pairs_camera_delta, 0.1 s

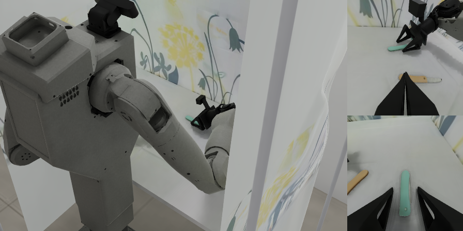R 103 20 2269, -64 15 75, 61 -50 62, 56. L -29 30 2195, 85 22 49, 38 38 -84, 1. Camera 1554, 0 -74 -67

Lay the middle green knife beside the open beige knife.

R: position x=-2 y=+4 z=+5 rotation rx=+0.0 ry=+0.2 rz=+0.1 grip=+2 | L: position x=+0 y=+0 z=+0 rotation rx=+0.0 ry=+0.0 rz=-0.2 grip=-1
